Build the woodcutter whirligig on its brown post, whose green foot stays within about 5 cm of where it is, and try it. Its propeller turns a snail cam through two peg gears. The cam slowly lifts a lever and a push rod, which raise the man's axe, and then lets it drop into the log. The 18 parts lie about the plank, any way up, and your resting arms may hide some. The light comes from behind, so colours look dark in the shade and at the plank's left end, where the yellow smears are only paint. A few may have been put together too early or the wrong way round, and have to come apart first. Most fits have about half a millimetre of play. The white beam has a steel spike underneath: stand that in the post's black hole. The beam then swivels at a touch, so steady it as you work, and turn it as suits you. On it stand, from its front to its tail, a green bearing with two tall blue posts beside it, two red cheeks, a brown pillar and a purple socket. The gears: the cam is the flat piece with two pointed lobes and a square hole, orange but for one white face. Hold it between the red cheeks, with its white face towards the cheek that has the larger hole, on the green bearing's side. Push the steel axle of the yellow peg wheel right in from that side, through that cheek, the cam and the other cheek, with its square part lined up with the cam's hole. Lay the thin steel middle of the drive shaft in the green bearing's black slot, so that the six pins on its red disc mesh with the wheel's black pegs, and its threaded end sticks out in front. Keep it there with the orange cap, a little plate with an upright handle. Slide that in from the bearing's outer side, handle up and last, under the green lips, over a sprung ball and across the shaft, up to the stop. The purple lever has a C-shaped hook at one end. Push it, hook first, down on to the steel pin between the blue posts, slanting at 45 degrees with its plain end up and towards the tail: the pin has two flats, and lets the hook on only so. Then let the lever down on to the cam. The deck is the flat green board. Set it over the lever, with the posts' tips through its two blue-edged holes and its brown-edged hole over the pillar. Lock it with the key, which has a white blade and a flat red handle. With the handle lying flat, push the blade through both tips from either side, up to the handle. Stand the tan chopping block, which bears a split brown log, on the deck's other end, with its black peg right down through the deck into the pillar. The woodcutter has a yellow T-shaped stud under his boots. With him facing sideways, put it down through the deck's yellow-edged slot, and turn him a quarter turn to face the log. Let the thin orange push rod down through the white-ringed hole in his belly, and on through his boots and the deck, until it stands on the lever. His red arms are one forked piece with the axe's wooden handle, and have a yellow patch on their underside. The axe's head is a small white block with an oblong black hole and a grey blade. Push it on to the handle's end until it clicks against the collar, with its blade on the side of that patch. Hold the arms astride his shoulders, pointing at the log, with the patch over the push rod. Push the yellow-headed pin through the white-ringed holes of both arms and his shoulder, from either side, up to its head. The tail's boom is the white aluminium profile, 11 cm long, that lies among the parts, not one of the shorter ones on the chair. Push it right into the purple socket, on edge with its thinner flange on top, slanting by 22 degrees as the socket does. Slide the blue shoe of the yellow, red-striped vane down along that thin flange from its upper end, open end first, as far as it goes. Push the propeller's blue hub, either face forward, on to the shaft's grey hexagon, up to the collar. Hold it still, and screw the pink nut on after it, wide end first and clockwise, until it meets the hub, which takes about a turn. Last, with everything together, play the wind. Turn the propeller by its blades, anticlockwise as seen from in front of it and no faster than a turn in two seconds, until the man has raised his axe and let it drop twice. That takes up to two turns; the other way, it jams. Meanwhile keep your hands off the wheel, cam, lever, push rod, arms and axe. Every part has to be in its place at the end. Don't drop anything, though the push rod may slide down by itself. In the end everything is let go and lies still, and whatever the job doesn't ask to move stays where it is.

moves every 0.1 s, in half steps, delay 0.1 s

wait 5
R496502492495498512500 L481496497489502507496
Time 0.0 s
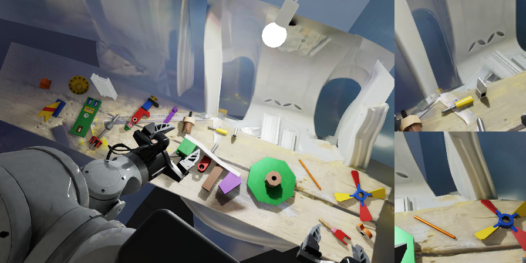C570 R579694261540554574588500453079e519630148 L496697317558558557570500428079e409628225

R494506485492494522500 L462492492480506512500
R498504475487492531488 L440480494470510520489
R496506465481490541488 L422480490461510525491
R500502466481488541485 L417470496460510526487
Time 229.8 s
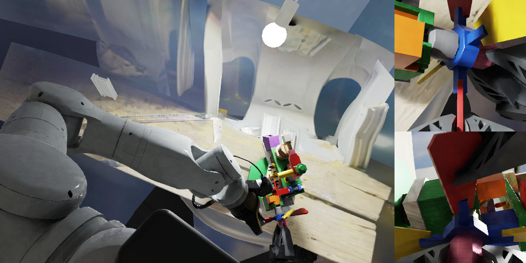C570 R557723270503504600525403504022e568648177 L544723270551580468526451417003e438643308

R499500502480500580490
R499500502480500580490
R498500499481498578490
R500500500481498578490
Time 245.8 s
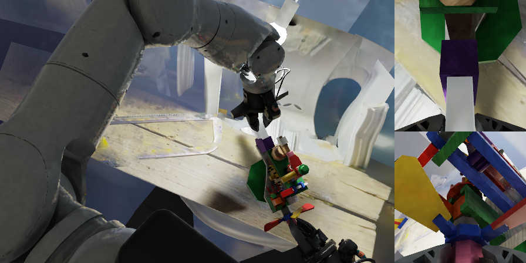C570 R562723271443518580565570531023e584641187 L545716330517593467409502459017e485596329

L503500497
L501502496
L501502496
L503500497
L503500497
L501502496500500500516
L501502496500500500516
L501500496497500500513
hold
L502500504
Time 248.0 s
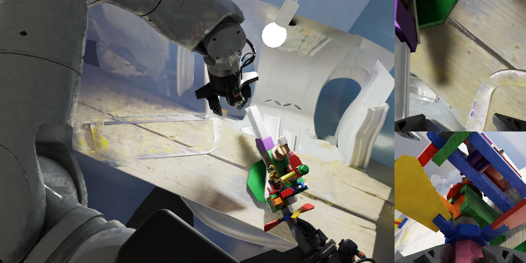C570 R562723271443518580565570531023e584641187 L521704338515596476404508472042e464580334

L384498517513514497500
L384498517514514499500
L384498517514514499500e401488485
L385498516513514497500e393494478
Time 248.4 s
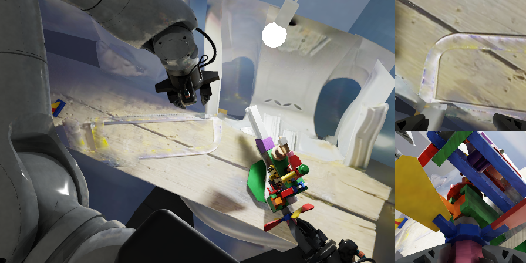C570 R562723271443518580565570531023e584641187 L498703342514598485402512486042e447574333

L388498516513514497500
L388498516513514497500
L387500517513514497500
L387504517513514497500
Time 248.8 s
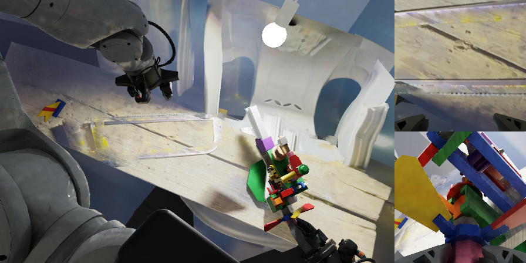C570 R562723271443518580565570531023e584641187 L474703346514599493401514499042e428573327

L388510518513514500500e422506456
L387518517513512500500e443504462
L391528518514512499500
L387536520516514503500
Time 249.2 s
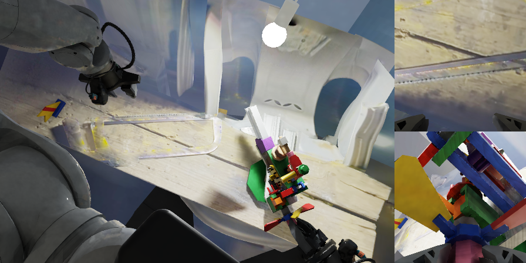C570 R562723271443518580565570531023e584641187 L452706350515599501402514513042e415573320

L388546518515514504500
L389550517512514505500
L388554516512514505500e495534503
L389554517513514506500e493542502
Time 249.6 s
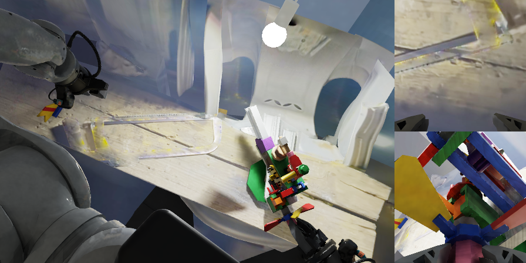C570 R562723271443518580565570531023e584641187 L431715354514599510404511526042e410578317

L388554513513514506500
L392554514515514504500
L395552516515514504500
L434530513509506502500e469548469
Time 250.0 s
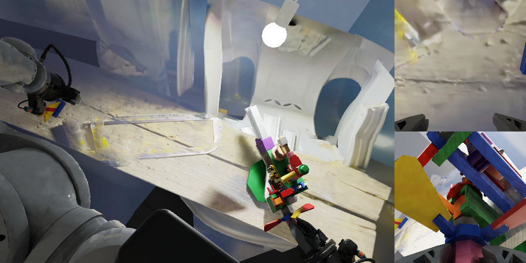C570 R562723271443518580565570531023e584641187 L410726357512598517408505539042e406588315

L441516518509498502500e519518518
L457520514506508502500
L444530495503508505500
L446530496503510505500
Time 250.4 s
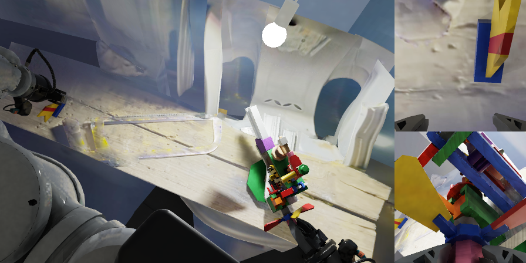C570 R562723271443518580565570531022e584641187 L400730360513596523409502542042e406595315

L464518499502506504500
L481506497
hold
hold
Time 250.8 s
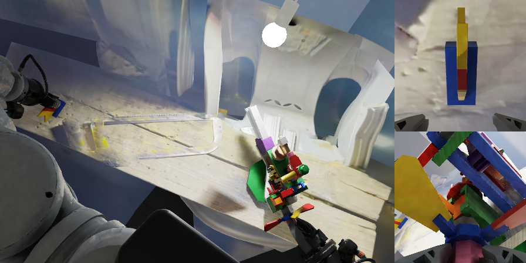C570 R562723271443518580565570531022e584641187 L394734360512597523411500545042e410600318

hold
L497518495
L492534488
L491534479
L490528487
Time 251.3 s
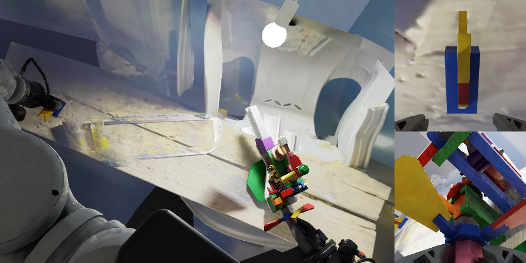C570 R562723271443518580565570531022e584641187 L394737359512596524410500544042e412603319

L495526493
L497524495
L497520495497500500500
L498516499
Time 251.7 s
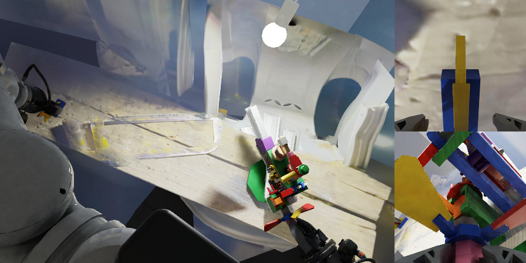C570 R562723271443518580565570531022e584641187 L393742358512596524410500544042e415609319

L500514500
L500514500
L502514501
L502512501
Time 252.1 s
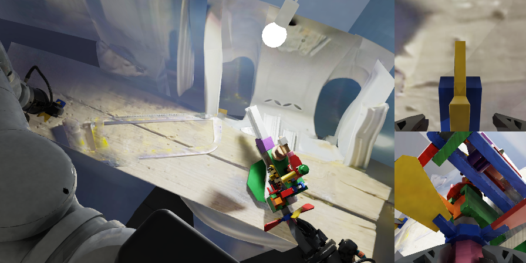C570 R562723271443518580565570531022e584641187 L393745358512597523410500544042e417612319

L500506500
hold
L500502500500500500460
L500502500500500500460
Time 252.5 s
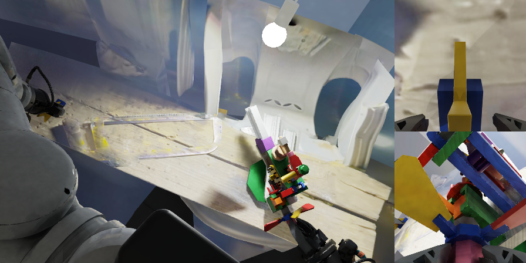C570 R562723271443518580565570531022e584641187 L393746358512597523410500544035e417614319

L501502498500500500471
L501500498500500500476
L501500498500500500476
L501502498500500500476
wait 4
L500486497
L500470497
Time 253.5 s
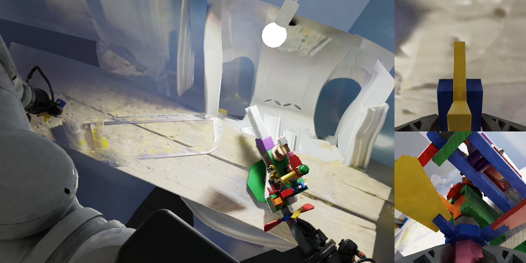C570 R562723271443518580565570531022e584641187 L393745358512597523411500545025e417612319

L514446499500486497490
L535432498497474495490
L572444501497456487490
L600462505497442485490
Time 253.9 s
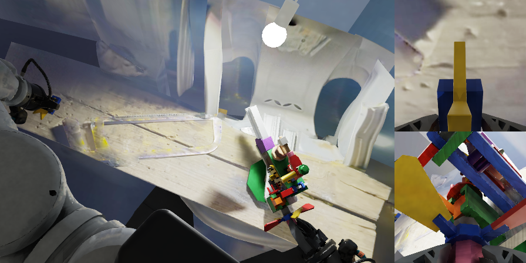C570 R562723271443518580565570531022e584641187 L395735357508597523405501532025e409600317

L614468501494438482490
L611468502495438481490e453496445
L611468504497438482490
L603468498494440485490
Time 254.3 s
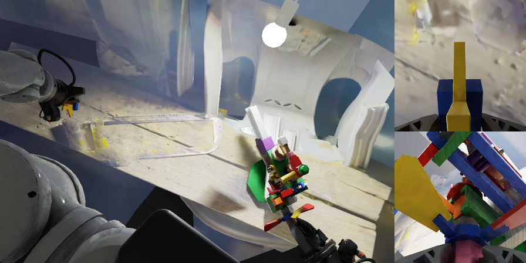C570 R562723271443518580565570531022e584641187 L414729357507597523401510487025e399595307

L602468497494442485490
L601468498494442485490
L599468497493440486490
L600470495495442488490
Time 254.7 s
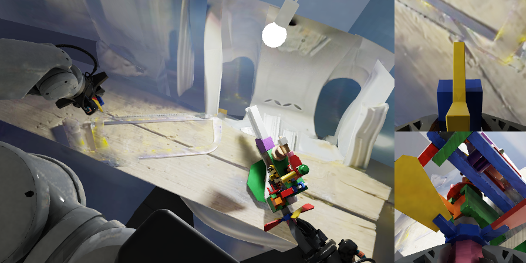C570 R562723271443518580565570531022e584641187 L432723356506598521419517444025e399594307

L600470495496442489490
L597470493495442488490
L598468496496442489490
L595470496496442489490
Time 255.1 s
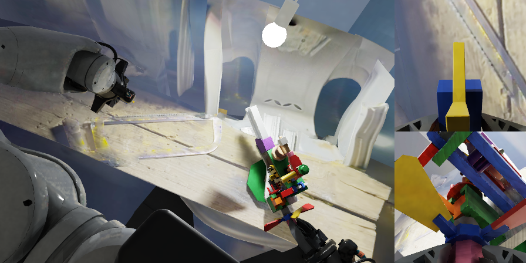C570 R562723271443518580565570531022e584641187 L451717356504598520455520413025e405593314

L595472493496444489490
L592472493496442492490
L595470493496442492490
L597470493498442490490e539526525
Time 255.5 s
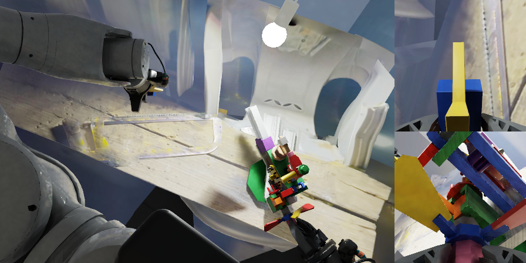C570 R562723271443518580565570531022e584641187 L469711355502598519500519402025e414593321

L595472493498442490490e540530523
L594474490496442489490
L593472497498440490490
L595470499498438490490
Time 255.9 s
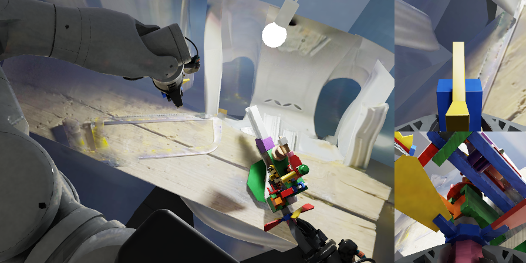C570 R562723271443518580565570531022e584641187 L488705354500598517543516411025e423598327

L595470499499438492490
L592470499499440492490
L591470498499440492490
L591470501502438491490
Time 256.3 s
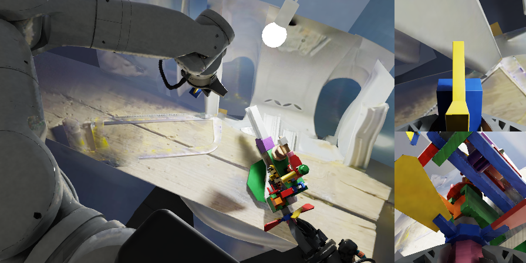C570 R562723271443518580565570531022e584641187 L506700353498599515580511440025e437601332

L591470501502438491490
L589472499501440493490
L584482500500440494490
L579490499499438492490
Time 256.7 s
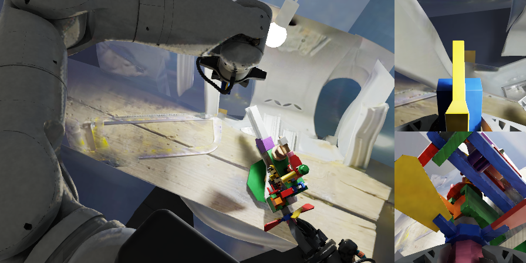C570 R562723271443518580565570531022e584641187 L524694352497599515598506482025e452603334

L558514502499438492490e555538491
L541532503501438493490
L521558494498446496490
L512570486498454496490
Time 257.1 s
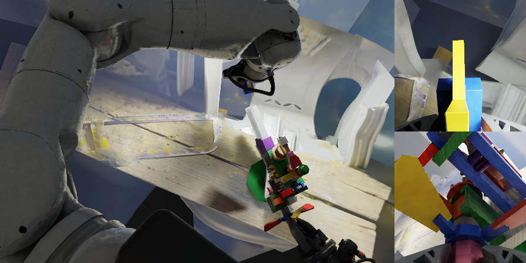C570 R562723271443518580565570531022e584641187 L535697353496599514596500527025e463609333

L504552480498474499490
L505526475e506528490
L507506488e502516494
L504504493
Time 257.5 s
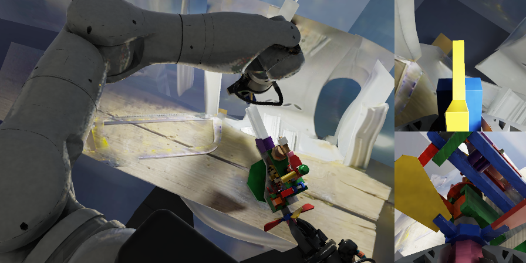C570 R562723271443518580565570531022e584641187 L536705350494599513591500542025e466615330

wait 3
L501502496
L502504491
L505506488
L506506487
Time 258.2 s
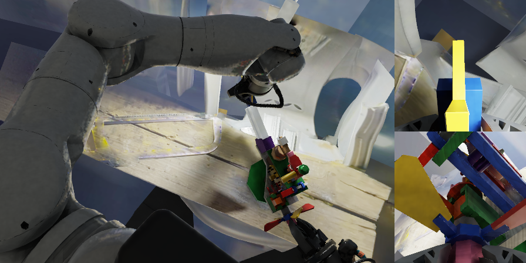C570 R562723271443518580565570531022e584641187 L537706349494599513591500542025e466616330

L507506485
L507506485
L506506484
L505506488
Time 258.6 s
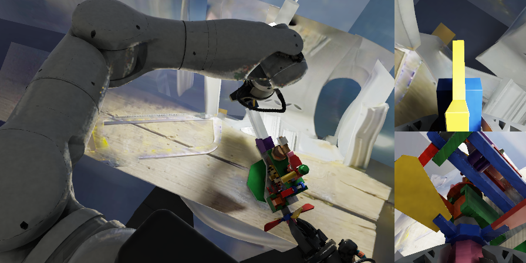C570 R562723271443518580565570531022e584641187 L538707347495599513591500542025e467617329

L506506487
L506506487
L505506488
L506506487
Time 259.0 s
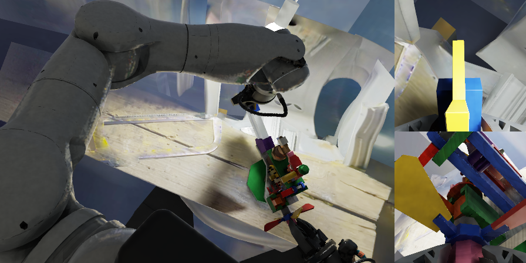C570 R562723271443518580565570531022e584641187 L539708345495599513591500542025e468617329

L506504487
L504506485
L506506487
L506506487
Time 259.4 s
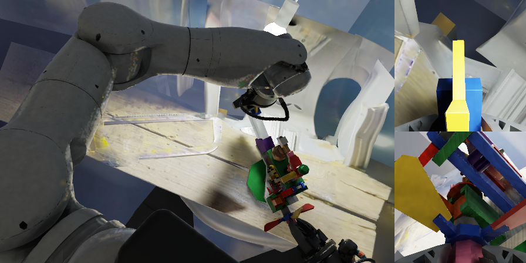C570 R562723271443518580565570531022e584641187 L540709343495599513591500542025e469618329

L506506487
L505506488
L506506487
L506506487
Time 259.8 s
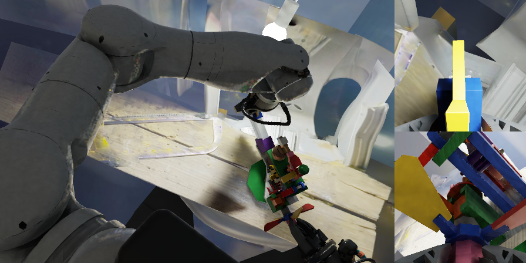C570 R562723271443518580565570531022e584641187 L541710341494599513591500542025e470619328

L506506484
L506506484
L507506482
L507506482
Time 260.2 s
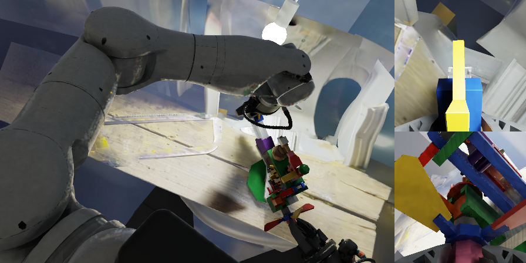C570 R562723271443518580565570531022e584641187 L541711339494599513591500542025e471619328

L506506487
L505504491
L501502496
L501502496
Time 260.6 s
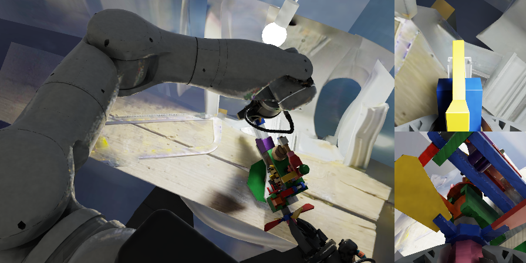C570 R562723271443518580565570531022e584641187 L542711338495599513591500542025e471620327

L501502496
L501502496
L501502496
L501502496
L501502496
L501502496
R502500501500502500516 L501500496
R502500501500502500516 L501500496
R502500501500500500513 L501500496
R502498504 L501500496
R503498505 L501500496
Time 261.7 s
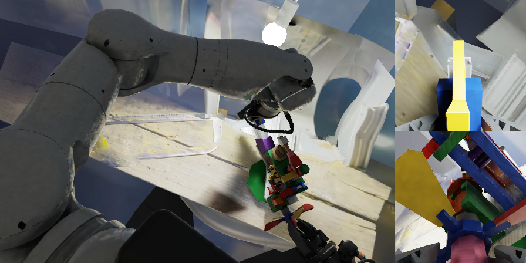C570 R562723270443518580564570531037e585641187 L542712338495599513591499542025e471620327

R502496507 L501500496
R502496507
R510494498
R518492484
R533488470504502493500
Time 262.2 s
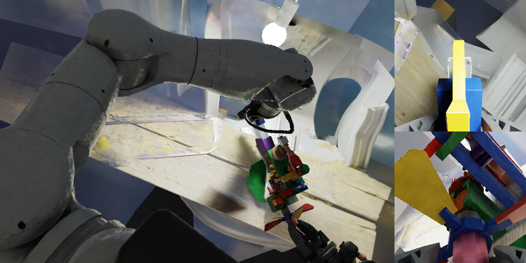C570 R563722269442518579564570531037e585640186 L542712338495599513591499542025e471620327

R544484464504504485500
R537480487510502466500
R527480512514500452500
R515474528518498447484
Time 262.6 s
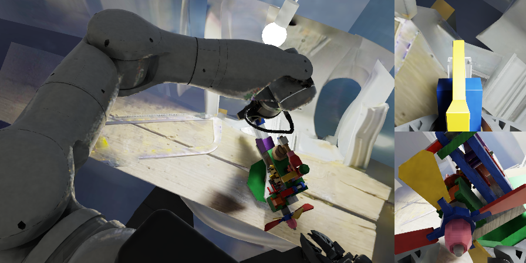C570 R570721264446525581576556533037e588634180 L542712338495599513591499542025e471620327

R513474532518498447484
R512472536518498447478
R513472534518498447487
R510474529515498460486
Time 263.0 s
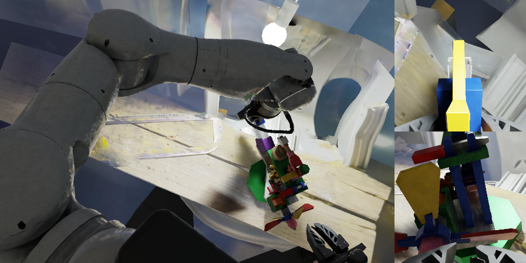C570 R573718269457536583590517540012e592626176 L542712338495599513591499542025e471620327

R506478524512500473493
R503486515507500488500
R501490508
R502494507
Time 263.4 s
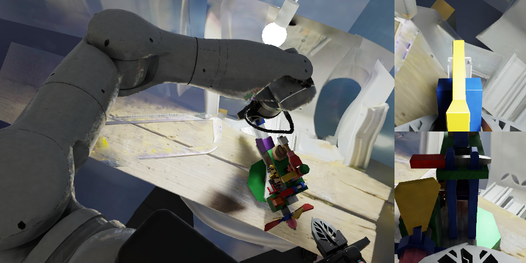C570 R574716271462538584591500542000e593623175 L542712338495599513591499542025e471620327

R504494508
R504494508
R504494508
R504494508
R503494505
R503496505
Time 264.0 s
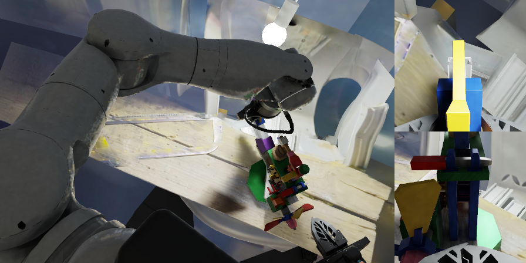C570 R574715271462538584591500541000e593623175 L542712338495599513591499542025e471620327

R502498504
R502498504
R503498503
R503498503
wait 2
R504502508
R506506515
R495506527
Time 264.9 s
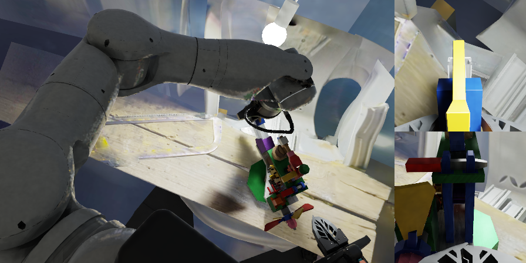C570 R574715273462537585591500541000e593624176 L542712338495599513591499542025e471620327

R488506537
R482502540
R482502540
R484496528
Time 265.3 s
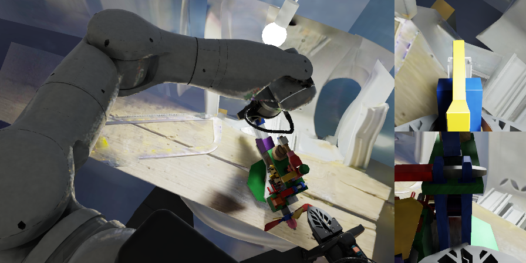C570 R572717279462537585591500541000e593627178 L542712338495599513591499542025e471620327

R486490517
R482484500
R475478492
R461478481
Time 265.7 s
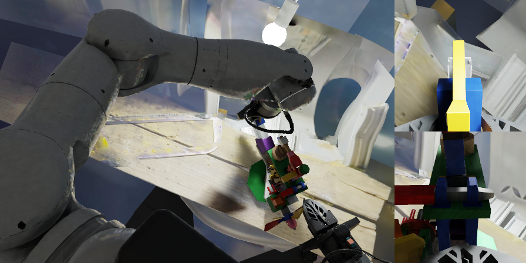C570 R569714282462537585591499541000e593627178 L542712338495599513591499542025e471620327

R451478474
R442490470
R439502467
R440516468
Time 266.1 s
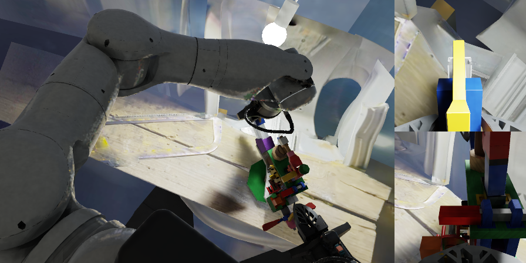C570 R561710279463536585591499540000e593624175 L542712338495599513591499542025e471620327

R442526470
R448536475
R452544476
R466554482e470538498
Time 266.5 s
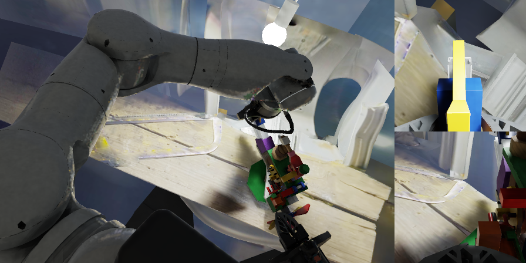C570 R551715274462537585591499541000e590628174 L542712338495599513591499542025e471620327

R473558485e466542503
R491560492
R500562497
R512558505
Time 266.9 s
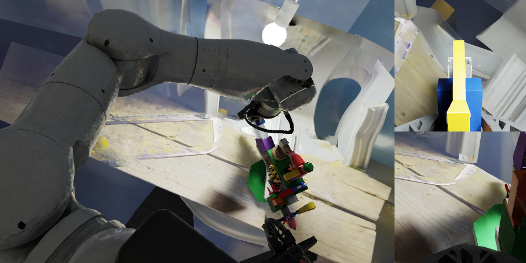C570 R547726272462537585591500541000e584635176 L542712338495599513591499542025e471620327

R521554510
R534546515
R540540518
R549528523
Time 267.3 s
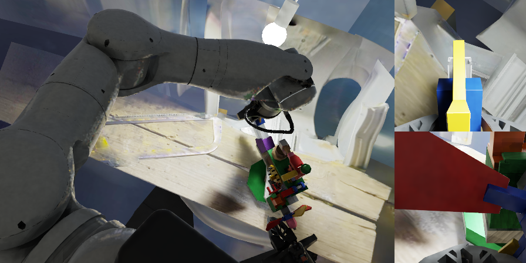C570 R552736274462537585591500541000e581642182 L542712338495599513591499542025e471620327

R552518525
R558502528
R556492526
R553480527
